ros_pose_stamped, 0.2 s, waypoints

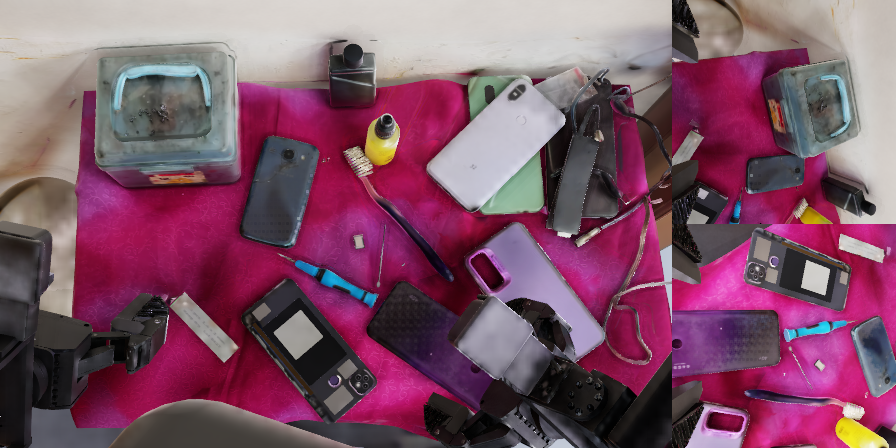R 231 -109 59, 26 40 -88, 84 -55 0, 82. L 269 230 158, 57 -9 -82, -15 -99 0, 82. Camera 157 7 912, 23 2 -97, 7 -100 0
right_pose: {position: {x: 0.2309, y: -0.1089, z: 0.0588}, orientation: {x: -0.852, y: -0.462, z: -0.217, w: 0.119}}
right_gripper: {position: 0.0824}
left_pose: {position: {x: 0.2686, y: 0.2301, z: 0.1580}, orientation: {x: 0.951, y: -0.070, z: 0.301, w: 0.023}}
left_gripper: {position: 0.0824}

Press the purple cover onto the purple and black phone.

right_pose: {position: {x: 0.2314, y: -0.1168, z: 0.0588}, orientation: {x: -0.849, y: -0.468, z: -0.214, w: 0.116}}
